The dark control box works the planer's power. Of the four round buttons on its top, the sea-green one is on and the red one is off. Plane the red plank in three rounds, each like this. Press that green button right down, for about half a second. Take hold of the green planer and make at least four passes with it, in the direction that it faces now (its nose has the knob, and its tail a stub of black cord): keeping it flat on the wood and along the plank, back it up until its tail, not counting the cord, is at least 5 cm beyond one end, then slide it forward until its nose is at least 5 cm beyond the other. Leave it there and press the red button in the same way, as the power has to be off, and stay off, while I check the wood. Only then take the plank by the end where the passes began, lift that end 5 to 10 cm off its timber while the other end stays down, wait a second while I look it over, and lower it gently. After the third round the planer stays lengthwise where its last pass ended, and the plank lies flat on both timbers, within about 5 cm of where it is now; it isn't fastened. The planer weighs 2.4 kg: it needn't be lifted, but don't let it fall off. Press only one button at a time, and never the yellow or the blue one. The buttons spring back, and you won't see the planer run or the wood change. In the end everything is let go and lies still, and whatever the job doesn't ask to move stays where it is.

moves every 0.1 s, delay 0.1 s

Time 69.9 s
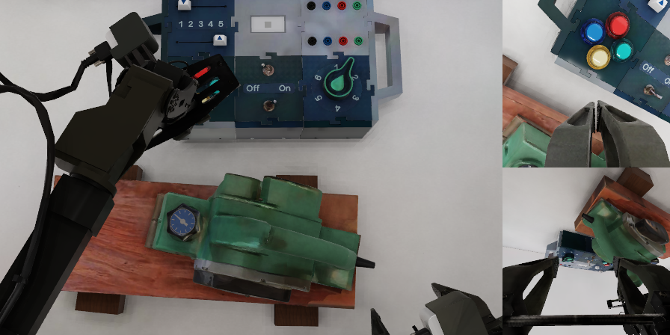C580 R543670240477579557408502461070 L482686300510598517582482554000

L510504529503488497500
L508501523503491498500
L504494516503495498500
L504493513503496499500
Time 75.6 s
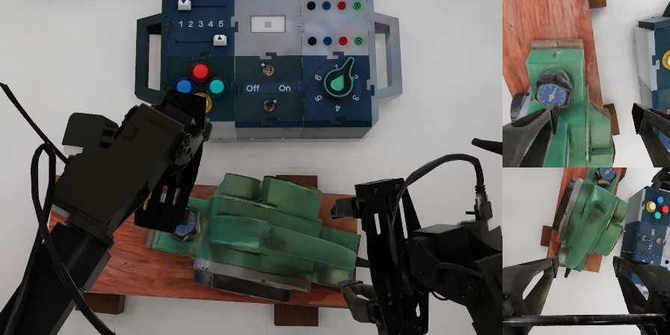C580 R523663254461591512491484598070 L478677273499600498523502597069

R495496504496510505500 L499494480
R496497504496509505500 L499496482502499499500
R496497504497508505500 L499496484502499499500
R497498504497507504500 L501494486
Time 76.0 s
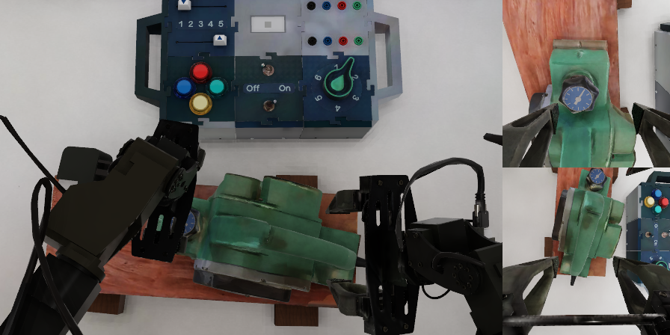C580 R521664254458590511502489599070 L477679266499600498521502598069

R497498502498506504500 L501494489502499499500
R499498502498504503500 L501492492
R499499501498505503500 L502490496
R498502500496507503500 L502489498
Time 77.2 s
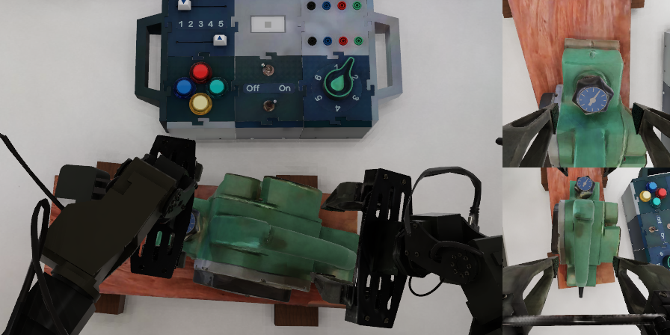C580 R519666256452587511519498598070 L477679264499600498520502598069

R501498498 L501493499
R501498499 L502493499
R501498499 L502493499
R501498499 L502493499
R501498499 L502493499
R501498499 L501493500
R501498499 L502493499
R501498499 L501493499
R500498498 L502493499
R500498499 L502493499
R500498499 L501493500
R500497499 L501493499
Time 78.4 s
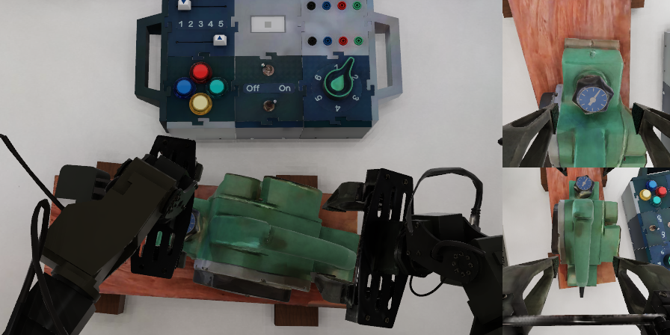C580 R519666256452587511519499598070 L477679264499600498520502598069

R494507499 L502501500
R489517498 L504509499
R484524498 L504516499
R482524497 L503518499
R485517497 L502515499
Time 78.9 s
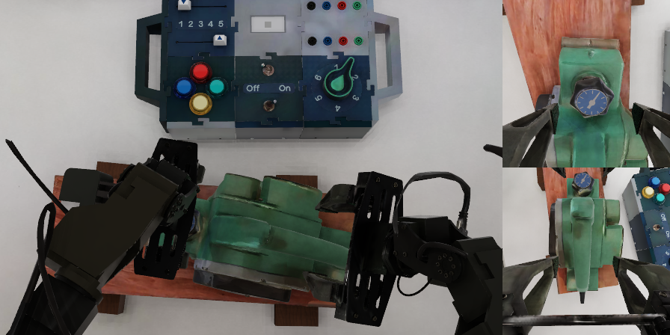C580 R516673256452587512521499598070 L477683264500600500520500598069

R488514498 L501513499
R490513499 L501512499
R489512499 L501512499
R490510499 L501509499
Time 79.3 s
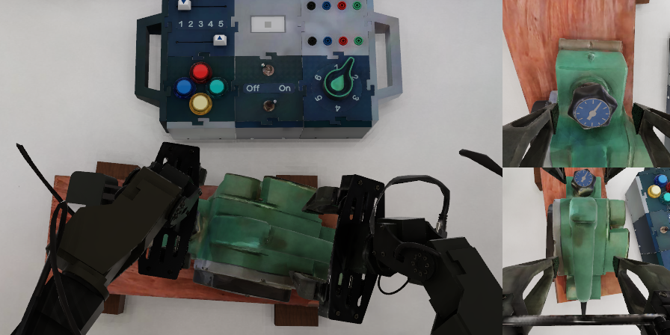C580 R513678256452587512522499598070 L477688264500600500520500598069

R491509498 L501507498
R493506497 L501506499
R493505497 L501506499
R493505497 L501507499
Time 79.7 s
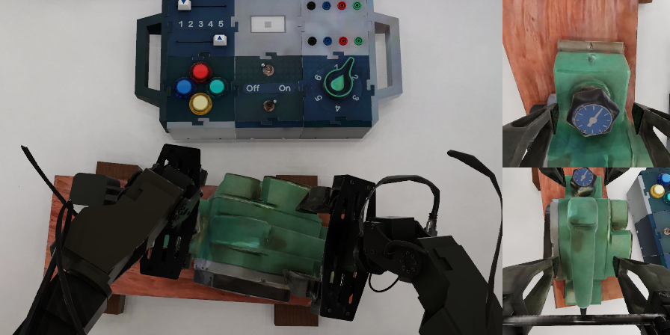C580 R512680257452587512522499598070 L477690264500600500520500598069

R492505498 L501507498
R493506498 L501507498
R494504497 L501505498
R495502496500498500460 L500503499500500500460
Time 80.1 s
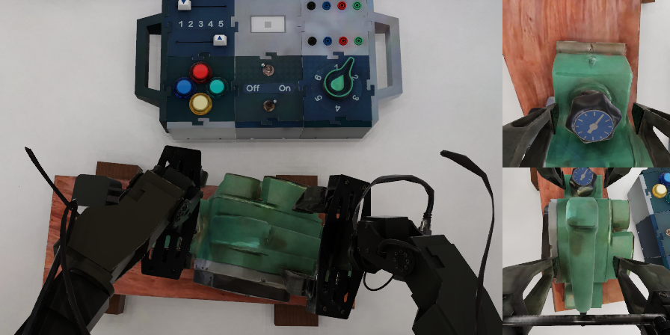C580 R511682257452587512522499598070 L477692264500600500520500598069

R496501496500498500460 L501502499499500500460
R496500497500498500460 L501501499499500500460
R496502494499498500460 L501500501501500500461
R496501494499498500460 L501500501501500500461
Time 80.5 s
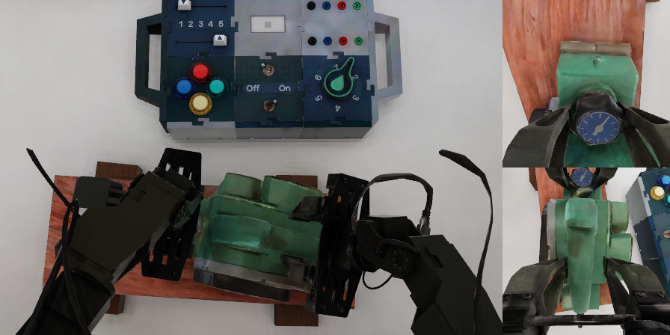C580 R511681258452587513521497598043 L477692263500600499520501598039

R496502494498499500460 L501500501500500500461
R496502495
R496502495
R496501495
R496501494
R496501495
R496502494
R496501495
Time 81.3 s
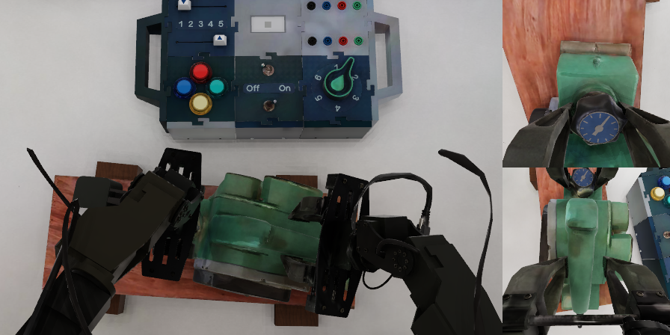C580 R511681258452587513520497598043 L477692263500600499520501598039

R496501495
R496501495
R496501495
R496501495
R496501495
R496501495
R496501495
R496487502502500502490 L505493502503501498490
R495474508505502504490 L509485503505501497490
R506476506505500504490 L520486499504499496490
R518479505505498503460 L530486494504497496490
R529484505505498502466 L537486490503496496490
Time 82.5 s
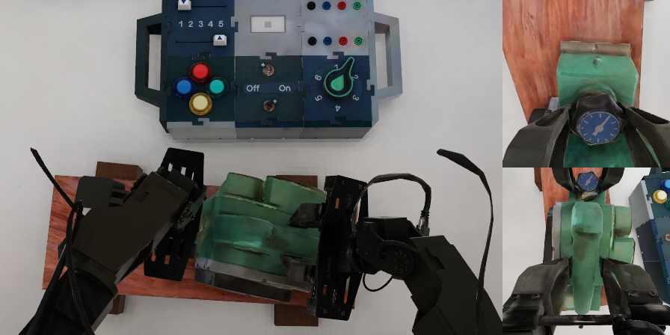C580 R512680256451586510517498599031 L480692262500600499518501598040

R533485506505497502469 L541487490503496497490
R533487505505497502469 L541487489502496497490
R533487504505497501469 L540487489502496497490
R532488503505497501490 L539487488502496496490
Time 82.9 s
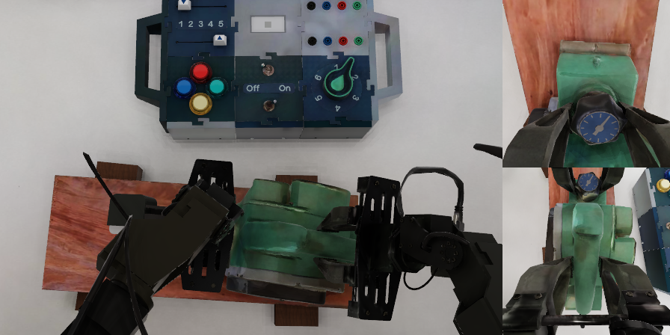C580 R523680255450586507511499599031 L490692259500600500511500599040

R533489503505497501490 L539487488502496496490
R509488503505497502490 L515489495502497498490
R486486504505498503490 L490490502501497499490
R480485505505499503490 L483490506
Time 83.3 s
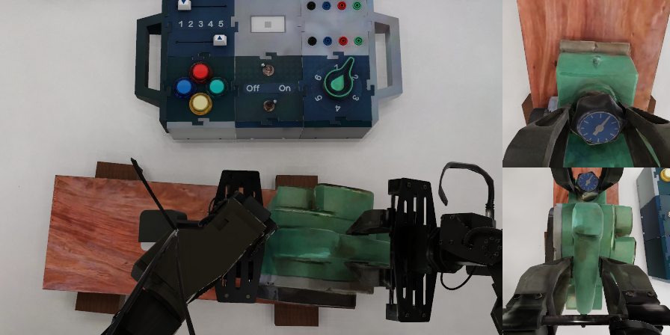C580 R529680254450586505508499600031 L496692257500600500507500600040

R467485507505499503490 L472489505
R457484509506499503490 L462489506
R449482510506499504490 L454490507502498499490
R447481511507498504490 L451489508503497500490
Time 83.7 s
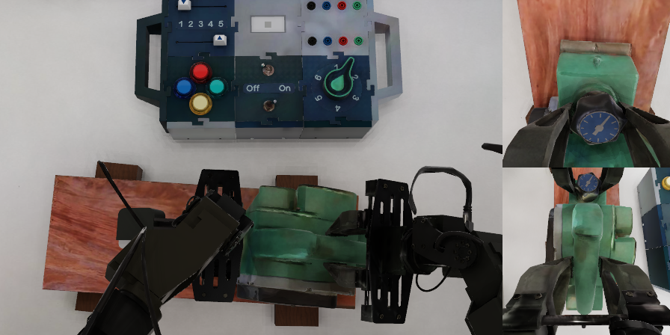C580 R519680254450586505509499600032 L487692257500600500508500600040

R450480511507498504490 L455490508503498499490
R450480511506498504490 L455491507503498499490
R449478512507498504490 L454491507503498499490
R450477511507498504490 L456491507503498499490
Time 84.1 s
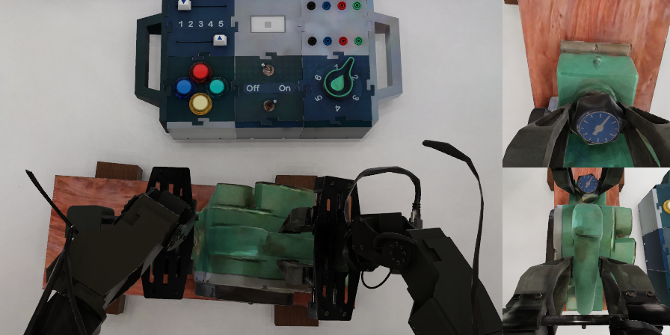C580 R505680255450586505509500600032 L473692258500600500508500600040

R450477511507498505490 L455491507503498500490
R448476510507498505490 L454491507503498500490
R449476510507498505490 L455491507503498500490
R448475509507498505490 L455492506503498500490
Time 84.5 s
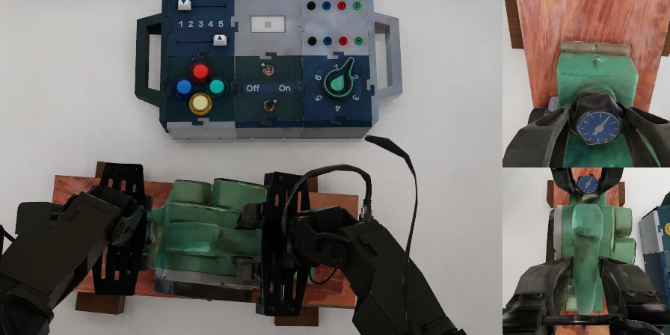C580 R491679256450586505509500600032 L459692259500600500508500600040

R448476509506498505490 L454491506503498500490
R449475508506498505490 L455491506503498500490
R448474508507498505490 L454491506503498500490
R448474507506498505490 L454492506503498500490
